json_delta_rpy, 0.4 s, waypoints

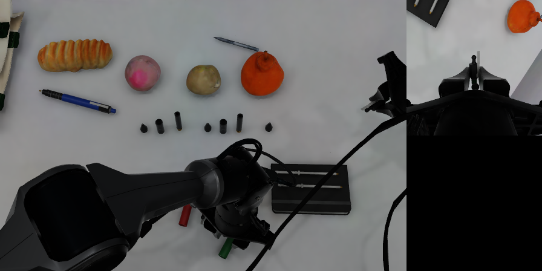R 404 -279 135, 36 23 -90, 76 48 43, 14. L 198 -17 41, -10 6 -99, 50 87 0, 26. Camera -1 6 841, 44 2 -90, 0 -100 -3

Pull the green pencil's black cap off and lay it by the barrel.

{"right": {"position": {"x": -54.0, "y": 109.8, "z": -30.4}, "rotation": {"roll": 0.5, "pitch": 10.2, "yaw": 11.1}, "grip": 0.00}, "left": {"position": {"x": 63.7, "y": 22.3, "z": 63.6}, "rotation": {"roll": -3.1, "pitch": -0.9, "yaw": -13.3}, "grip": 0.44}}
